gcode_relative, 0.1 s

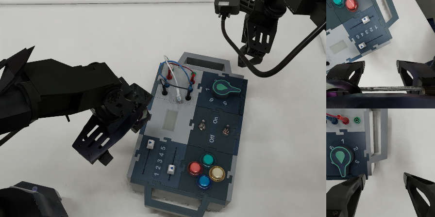R 474 -82 146, 0 19 -98, 100 -6 -2, 66. L 183 136 178, 1 0 -100, -88 48 -1, 65. Camera -18 16 741, 45 9 -89, 20 -98 0

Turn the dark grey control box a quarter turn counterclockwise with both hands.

T1 G91 G1 X-0.1 Y-0.2 Z-0.5 A0.0 B0.0 C0.0 S66.0
T2 G91 G1 X0.0 Y0.0 Z0.0 A0.0 B0.0 C0.0 S65.5
